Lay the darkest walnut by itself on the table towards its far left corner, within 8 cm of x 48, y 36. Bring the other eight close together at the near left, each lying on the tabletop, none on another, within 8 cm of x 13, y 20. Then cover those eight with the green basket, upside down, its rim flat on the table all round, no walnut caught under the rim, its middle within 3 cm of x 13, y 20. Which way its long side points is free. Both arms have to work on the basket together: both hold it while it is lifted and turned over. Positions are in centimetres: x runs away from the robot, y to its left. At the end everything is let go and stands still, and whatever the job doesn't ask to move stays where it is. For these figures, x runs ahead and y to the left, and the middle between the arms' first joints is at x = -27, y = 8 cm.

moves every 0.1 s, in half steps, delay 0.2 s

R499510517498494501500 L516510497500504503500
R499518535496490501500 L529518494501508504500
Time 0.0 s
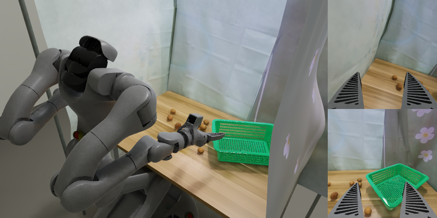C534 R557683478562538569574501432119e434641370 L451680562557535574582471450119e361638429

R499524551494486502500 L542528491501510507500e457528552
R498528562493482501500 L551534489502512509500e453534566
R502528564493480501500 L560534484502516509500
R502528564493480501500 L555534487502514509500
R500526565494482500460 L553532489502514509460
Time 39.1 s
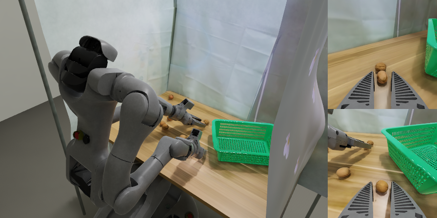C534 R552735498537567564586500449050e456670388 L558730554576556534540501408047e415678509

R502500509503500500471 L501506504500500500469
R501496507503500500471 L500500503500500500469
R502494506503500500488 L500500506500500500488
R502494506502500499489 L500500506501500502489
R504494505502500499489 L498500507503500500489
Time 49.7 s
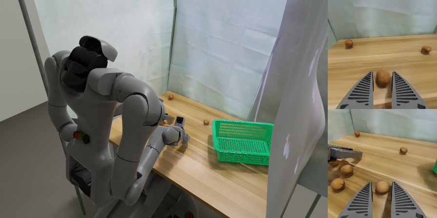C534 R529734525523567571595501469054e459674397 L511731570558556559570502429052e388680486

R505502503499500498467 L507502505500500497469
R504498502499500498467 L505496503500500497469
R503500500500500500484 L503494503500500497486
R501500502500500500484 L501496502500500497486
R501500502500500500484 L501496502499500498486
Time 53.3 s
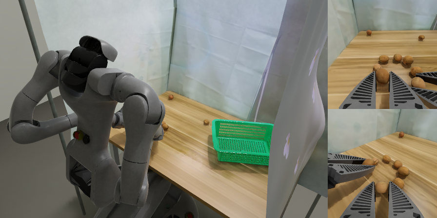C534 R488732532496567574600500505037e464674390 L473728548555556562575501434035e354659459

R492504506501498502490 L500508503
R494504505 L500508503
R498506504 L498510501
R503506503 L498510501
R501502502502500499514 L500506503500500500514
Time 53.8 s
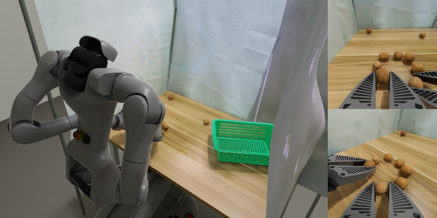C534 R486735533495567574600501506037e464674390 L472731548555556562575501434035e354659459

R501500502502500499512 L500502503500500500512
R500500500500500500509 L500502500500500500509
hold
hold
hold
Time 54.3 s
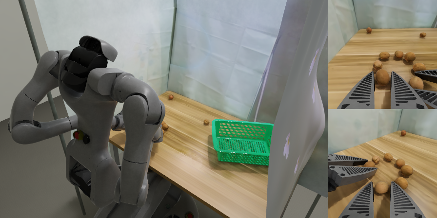C534 R486735533495567574600501507047e464674390 L472731548555555563575501434045e354660459

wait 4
R502480496 L504480499
R502460490 L507464496
R507444481 L523458496
R514434473 L537462500
R524438466502502499500 L549466508501504502500
R531446463504504499500 L553472510503508500500
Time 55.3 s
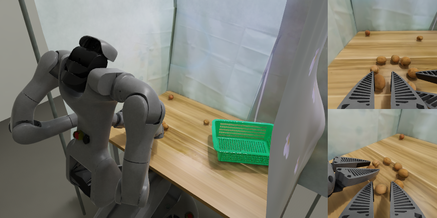C534 R488726531494567574600501506047e465674389 L476726547555556562575500433045e356661460

R524472472 L535482510
R523482475500502500513 L539486509501506502514
R539476469503504500513 L552486506501508502514
R548476467503506500507e486488480 L563482509502508499508
R545482470503504500500e484488487 L563490512500508500500
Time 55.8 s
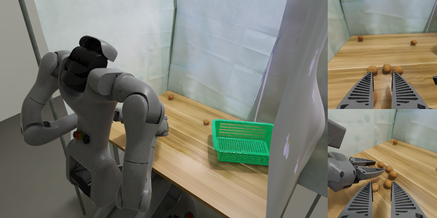C534 R496715523497565576600500503055e466672384 L488721548558556559571501429054e364668466

R553484473503504500500 L563492512501508502500
R550486473503504500500 L564492511501508502500
R550486476504504499500 L563494512501508502500
R550488476506504500500 L563494512500510500500
R552490474504504502500 L563496512500510500500
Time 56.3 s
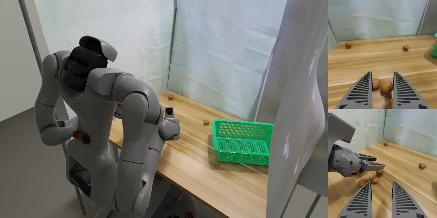C534 R510711516501563578600500499058e465671381 L504719550563556555565501424058e376676475

R553492473503504500500 L565498508500508500500
R555492475503504500500 L566498507500508500500
R553492476503504500500 L566498507500510500500
R556492476503506500500 L566498507500510500500
R559492476506506500500 L566500507500510500500
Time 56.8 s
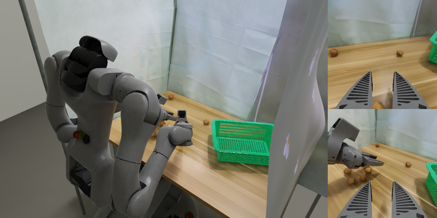C534 R525708509504561580600500495058e466671380 L520718553567555550559501420058e389680485

R560492478506504500500 L566500507500510500500
R559492476504504499500 L565500508500508500500
R560490478504504499500 L565502508500508500500
R560490478504504499500 L566502507500510500500
R563490478504504499500 L567498508500510500500
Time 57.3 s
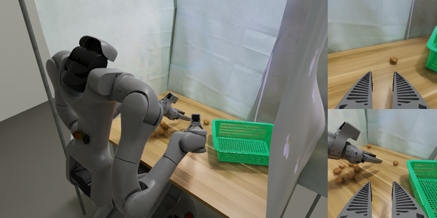C534 R540707501508558581599501490058e468672382 L536719555570555544553501415058e401681495

R561490479504504499500 L567496508500508500500
R538494489 L544494505
R532494491503502500500 L538494505500506497500
R538492489 L541500502499506498500
R538494489502502499500e528502492 L538500505500506500500
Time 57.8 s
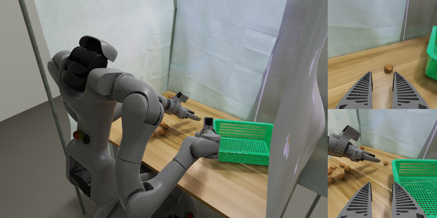C534 R554705496511556582599501486058e474674384 L549720557573556540547501412058e411680504

R525494495e518498487 L528496499
R522498492502502499500 L523496502
R522498492 L523498499500504500500
R520496496 L521498500
R516496497 L517498501
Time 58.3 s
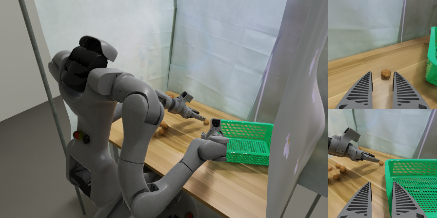C534 R561704493512555583599501485058e478675383 L556720558574556537544501410058e416678508

R513496497e509496489 L514498498
R512496498502502499500e508496488 L514498498500502497500
R515498496 L514498498
R513500494 L512500498
R512498495 L512500498500502500500
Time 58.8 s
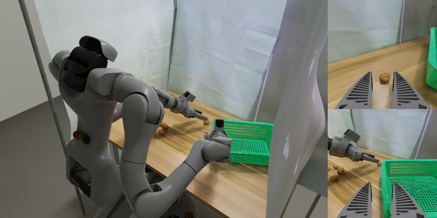C534 R564704493513554583599502484058e481675383 L560720558575555536543501410058e419677509

R506496500 L509498498
R503498500 L505496496
L503498495
L503498495
L502498496
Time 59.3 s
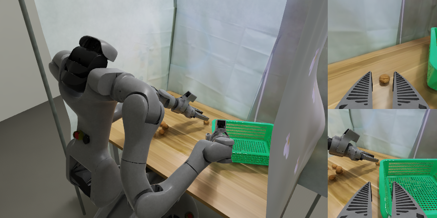C534 R565704492513555583599501484058e482675382 L561721559575555536542501409058e420677510

L502498496
L503498497
hold
hold
hold
hold
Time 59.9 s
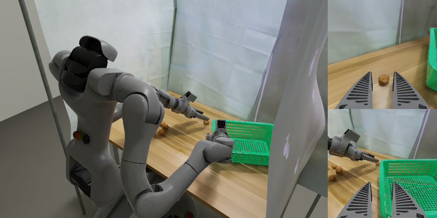C534 R566704492513554583599501484058e482675382 L561721558575555535542501409058e420676510

R501516510500500500491 L510518502500500500493
R501532517500502500491 L517532504500500500493
R501534517500502500495 L517534504500500500495
R502524512 L514524504
R503520510 L510520505
R503520510 L507518505
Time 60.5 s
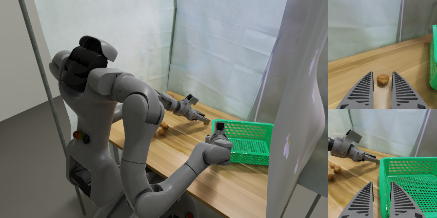C534 R565709494513554583599502483049e481675384 L564726559576555535542501409051e421676511

R504518507 L505516503
R502514506 L505514503
R502512506 L504512505
R501508504 L503506503
R501508504 L503506503
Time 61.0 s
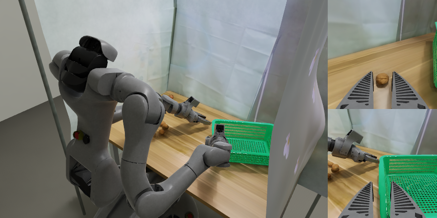C534 R566713496513554583599502483049e480676385 L566730559576555535542501409051e423675511

R501510504 L503510503
R502510506 L503512503
R501506504500500500461 L501506502501500502469
R500504503502500499461 L500502503501500502469
R500502503502500499482 L498502504501500502487
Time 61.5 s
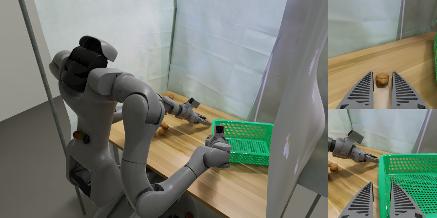C534 R566714497513554583599502483039e480676385 L567731559576555535542501409043e424675512

R498502501499502498493 L495504504501500502487
R500502500497502500493 L495504504500500503487
R497504500498500501493 L495504504
L495502504
L497502503
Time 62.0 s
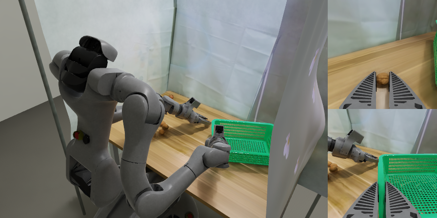C534 R566715497514554583598501483019e480676385 L567731559576555535541501409034e424675512

hold
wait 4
R494502508500504500490 L492482499500498500490
R489502518500506500490 L483464496500496500490
R478502529498512501490 L465458493500494500490
R472502535498516501490 L450458487499494498490
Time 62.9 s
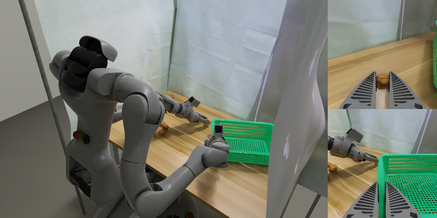C534 R566714498515553583598501482019e478676386 L566729560575556535542501409034e423675511

R469500537500516500490 L439468486500492500490
R473502536500516500490 L432478487501492502490
R473502536500516503490 L430484486500494500490
R473502536500518503490 L429486487498494501490
R473502536498518501490 L426492487498492501490
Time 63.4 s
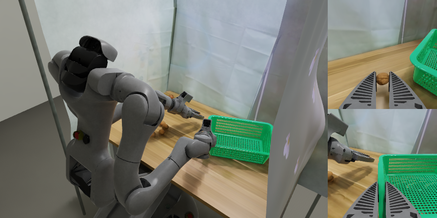C534 R559714508525553581595501470019e467675391 L553718557574555540547501412034e414679504

R474502535498516501490 L426494487500492500490
R476502534498516501490 L425498485500494503490
R477502535498518501490 L425500485500494503490
R477502538500518503490 L426500487500492500490
R479502537501516502490 L426504487500492500490
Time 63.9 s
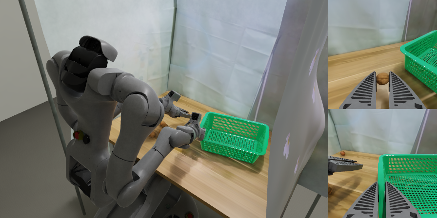C534 R552714518537554576590500456019e457673398 L536715554571555544552501415034e401681496

R480502535500516500490e477490525 L426504487500492500490
R488502520498510501490e500500506 L455504493e462496474
R495502504e515508493 L485504497e488498492
R500502497e520510486 Le497500500
R490504513500506500490 L472498498
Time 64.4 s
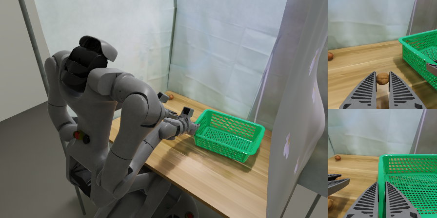C534 R547714526545553572584501446018e451671403 L521716551568556547556501417034e389681487

R490502513500506500490e500500506 L472498498e474494485
R495502507e513506497 L489500491e491498489
R490504516498506501490 L472500492500496500490
R489502515497506500490e502502512 L474500494e477494483
R494502505e512506498 L487502498e486496493
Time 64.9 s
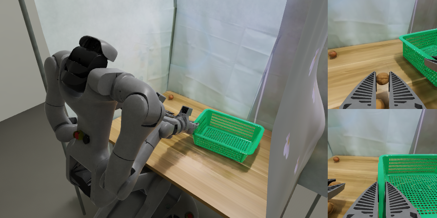C534 R546714529548553570582501443018e453672403 L516716551568556548557501418034e385680485

R492504515498508501490 L472502495500496497490
R492502515498506501490e502502512 L475500495e472490482
R494502508e514508498 L488504492e486496493
R499504498e521510488 Le498500501
R490502513500506500490 L475502495500498500490
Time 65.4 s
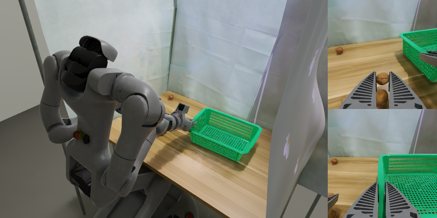C534 R544714532551553568579502439018e453672405 L510717550566556550559501420034e379678481

R490502513499506498490e499502511 L475502495e476490484
R492502506e511506501 L489502493e488494489
Re520510493 Le497498497
R490502516498506501490 L473502496500496497490
R489502515498506501490e501502517 L473502496e472488482
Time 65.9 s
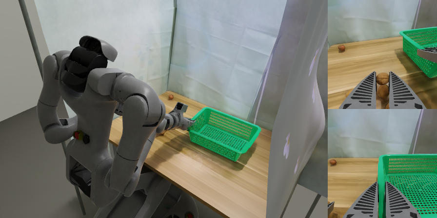C534 R543714534553553566577501437018e455673405 L506717549566556550560501420034e376677479

R494502508e514506504 L489504493e486494493
R490502516498506501490 L474508494499498498490
R490502516497506500490e503502516 L475508495e476486484
R492502509e514506501 L492506491e489494491
Re521510490 L503498495e499500498
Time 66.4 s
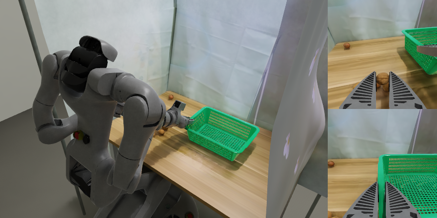C534 R541714537556554563574501433018e456674408 L500719549565556552562501422034e371674476

R490502513500506500490 L478506495500498500490
R490502513 L475508495
R492502509e505502506 L488504495e487492490
Re520508496 Le496498495
R492502512499504498490 L486512499500498497490
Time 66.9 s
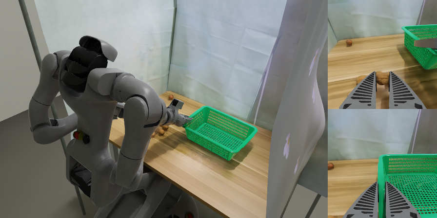C534 R540714540558553561572502430018e458675410 L496721548564556553563501422034e367672474

R492502512e505502512 L486512499e484490487
R487502516498504501490 L481522493500498500490
R491502511e506502513 L488512495e488492492
R489502515500504503490 L482518497500498500490
R492502509e506502508 L487512500e492494494
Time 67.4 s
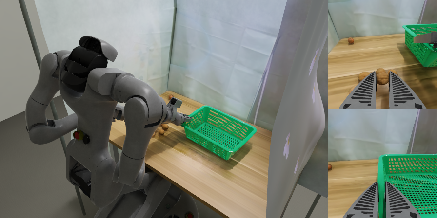C534 R539714542561553559569501428018e460676413 L493723548564555554564501423034e364670471

R491502508 L492510496
R495502504e507504499 L497504497e499498498
R492502509500502500490 L497512500
R491502508e507502505 L500512500e498500501
R489502509500502500490 L500514500
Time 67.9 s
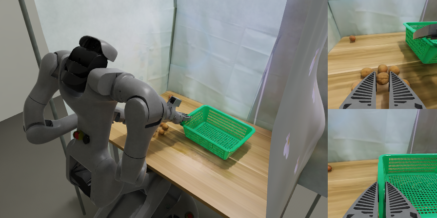C534 R539714544562554557567502426018e461676415 L491725548563555554565501424034e362669470

R494502505e504502507 L502508499e500500500
R494502508 L502510499
R492502509498502501490 L500512500
R492502506e505502512 L500508500e500500500
R492502506 L502506499
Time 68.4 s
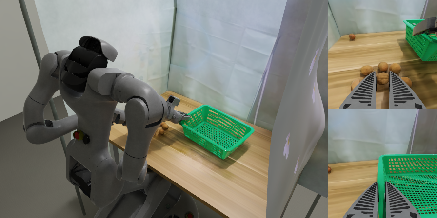C534 R538714545564553556565502424018e461676416 L490728549563555554565501424034e362669470

R492502506498500501490 L500508500
R491502505 L500506500
R493504504 L502508499
R494504502 L503510497
R494504502 L503510497
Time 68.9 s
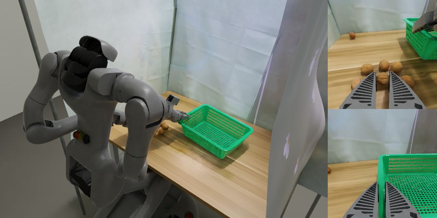C534 R537714547564554555564502423018e462676418 L490730549563555554565502424034e362669470

R493504501500500500526 L503504497499498498514
R494504500500500500526 L503500497499498498512
R496502498499500498518 L504498499499500498509
L503500497
L503500497
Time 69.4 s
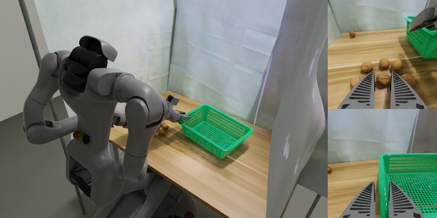C534 R537715547564554555564502424041e462676418 L490732549563556555565501424044e362669470

hold
hold
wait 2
R496484493504496505500 L502482499507500496500
R491470484509494508500 L502464496515500493500
R487462466513492512500 L502452487522502492500
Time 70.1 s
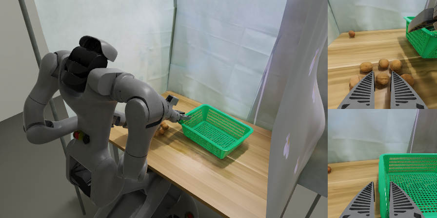C534 R536714547564553555565502424043e461676417 L490731549563555555565501424044e362668470

R481460456517488517500e476488434 L505442485528504492500
R483464446518488519500e475484421 L516440481529506494500
R483472436518490519500 L522442479527506495500
R483480433518488519500 L530446477527508498500
R486486434521490519500 L536450475527510501500
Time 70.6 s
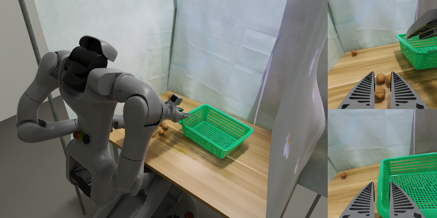C534 R533703538552551568569522431043e458674403 L494716546569537562563513423044e357665469

R487494432521492519487 L543452477524512503485
R487502429520492520487 L547456476522512505485
R487512429520492520494 L549460474522512507493
R489518431520492520500 L549464474522514510500
R491526434521494522500 L549466471520514512500
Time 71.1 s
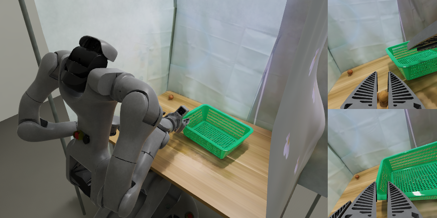C534 R531700523537543582569546444029e455666379 L505705538575525561554530421028e360668474

R494528437521496522500 L552470469520516514500
R496534440518498521500 L551474467519516516500
R497536444519498523500 L551476467519516516500
R500536450521498522500 L548478464519518516500
R504536455521500522500 L548480464520518517500
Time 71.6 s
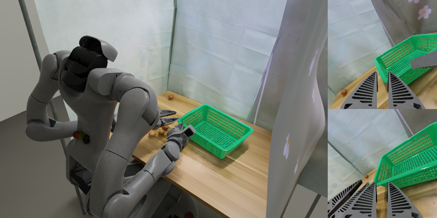C534 R528705508526532591561568459029e452655367 L518698527581525553537549421028e368673480

R505534462519502523500e495508512 L546484461518518519500e554522530
R507534468519504523500 L544486462518518519500e561520532
R504530480521504522500 L544490460518518519500
R507528486520504520500 L543494461520518520500
R509520495520506520500 L543496461520518520500
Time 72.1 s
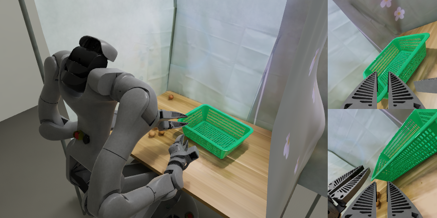C534 R527714499520519596545585473029e452656368 L531696514585531542512566426028e381679489

R507518502520508520500 L543498461520518517500
R502512514518510521500 L543500461520516514500e565506515
R501506520518510521500 L543502458520516514500e561504501
R501498528518510519500 L543508448517516514500
R500496534517510520500 L545508448519516513500
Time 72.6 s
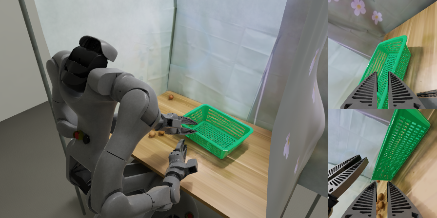C534 R527720499524508597527595486029e451661375 L541697501586540532487577438028e399681496

R500488540516512518500 L547510450519514513500
R497482542514512517500 L546510453519514510500
R502486527509510511500 L532502473511508504500e525498484
R505486525508508509500 L527502480508506504500e520498480
R502484530508510509500 L528510471510506505500
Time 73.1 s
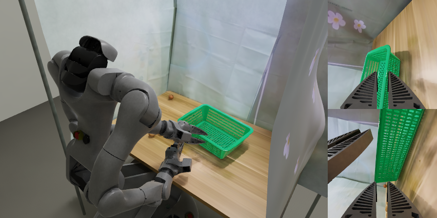C534 R525718508532501595511599496029e447663384 L551702488584546528470583453028e414681495

R500482531508510509500 L527510470511506504500
R506486519505506506500 L520502480507504502500
R506486516505506503500 L517500486506502500500
R504486517505506503500 L517500486506502500500
R501486517504504505500e503500495 L517500489
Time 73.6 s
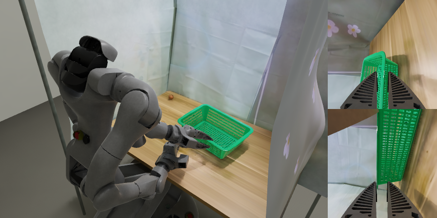C534 R524716513537499593504600500029e444662389 L556705482584548527464585460028e419680491

R503490513504504505500e508502488 L515496490504502499500
R505490509 L512496490
R504492507 L511496491504502499500
R504490507503502503500 L512496492
R503490510 L512494492504502499500
